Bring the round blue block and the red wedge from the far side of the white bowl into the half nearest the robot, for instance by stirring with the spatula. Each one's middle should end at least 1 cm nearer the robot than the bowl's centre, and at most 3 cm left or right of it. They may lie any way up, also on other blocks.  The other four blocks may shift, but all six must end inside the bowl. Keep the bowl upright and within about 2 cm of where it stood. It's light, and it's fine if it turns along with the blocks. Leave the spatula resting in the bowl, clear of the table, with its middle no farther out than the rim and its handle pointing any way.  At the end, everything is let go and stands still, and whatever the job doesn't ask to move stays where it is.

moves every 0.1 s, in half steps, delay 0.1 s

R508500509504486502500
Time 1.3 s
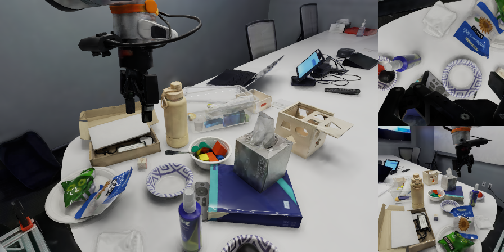C532 R465570360492596474439516578088e410462282

R515502519505474504500
R528504537509446508491
R541504552513424511491
R557508567515400514485
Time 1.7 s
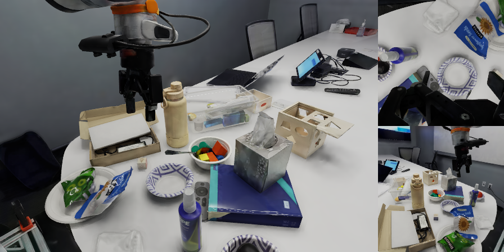C532 R466571362494597476428512568082e412462283

R566512575517384513492
R568518579517372513485
R567522577513368511492
R562526573511364507486
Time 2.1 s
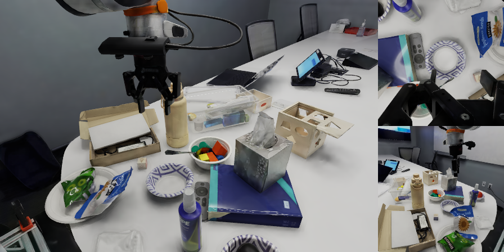C532 R474573372499599484402502519065e417462287

R558528570510364506492
R556532565508362502486
R554534562507362501492
R551538556505362497489
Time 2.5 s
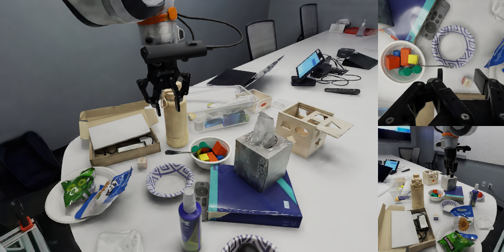C532 R482578382505600491412500452048e423463293

R546542552503364494495
R543546547501364490500
R538550543500362488500
R533552534499370487500
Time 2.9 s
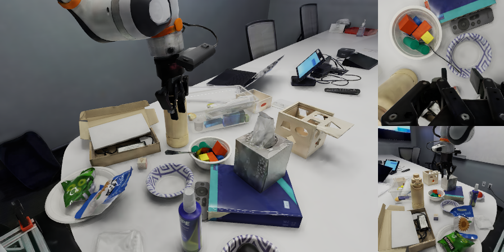C532 R488584389511599499463503407040e427464298

R528552525498378485500
R522546518498398485500
R516540512497412486500
R513528506498434488500
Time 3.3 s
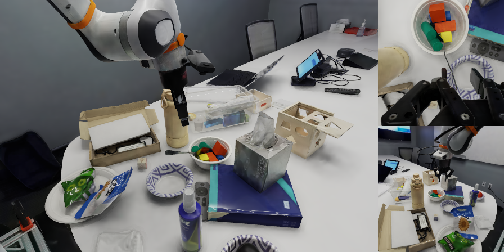C532 R491593394516599507526502403040e431465303

R511520503499450489500
R509510500499470494500
R508502498500482496500
R510498497501490497500
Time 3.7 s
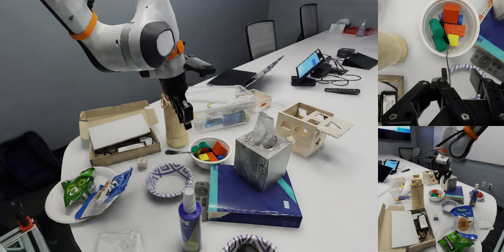C532 R491595395517598508543500410040e432466304

R510498497501494497500
R509498495
R507498496
R507498496
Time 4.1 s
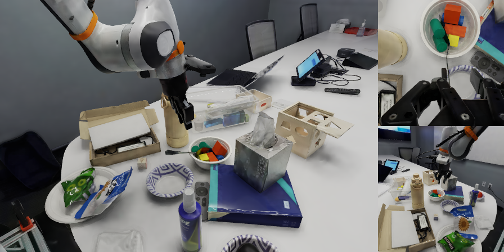C532 R492595395518598509545500411040e432466305

R504498495
R502498496
hold
hold
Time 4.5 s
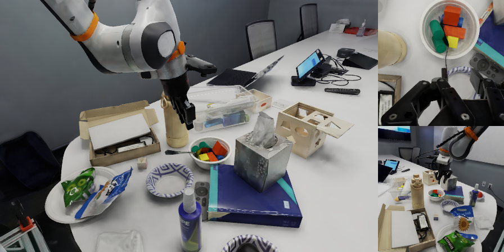C532 R493595394518598509546500411040e432466304

hold
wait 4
R495518503495498507490
R491538505491496517490
R488568507483492530493
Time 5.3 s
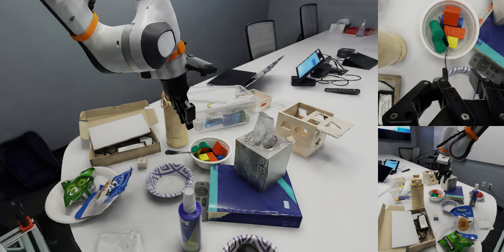C532 R492596394517598509547500412030e433467306

R487590514476490539500
R492576523480492534500
R494586529480492537500
R493586527480492537500
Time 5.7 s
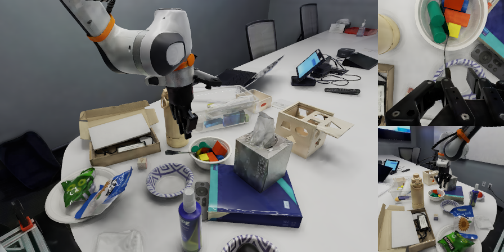C532 R491605392504600501551498414030e438470311

R492574526482494533500
R494570526484494532500e582564555
R492564526486494531500e581564546
R492556523486496529500
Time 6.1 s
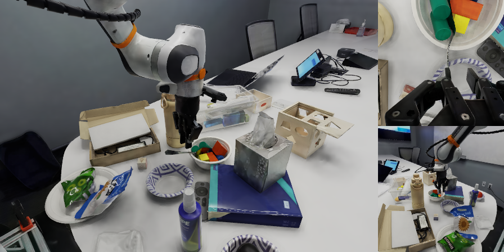C532 R490614393491599492554498416030e446476318

R497550518487496526500
R496544516490496522500
R494532517491496517500e556544517
R494528517494498513500e551538508
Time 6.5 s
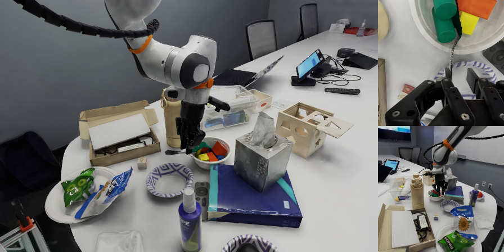C532 R490620394482597487556499417030e454482322

R495524515496498509500
R495526512495502507500
R494526510494504506500
R493524511496504505500e536528503
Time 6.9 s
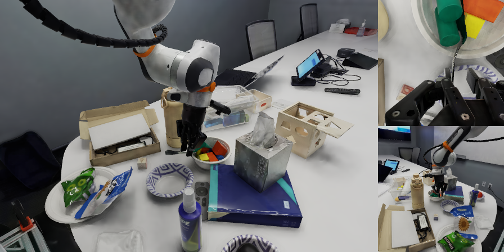C532 R490623394479597486558500418030e458484322

R493520511496504505500e537526497
R493516511496506505470
R495514512496506505470
R495512512496506505473
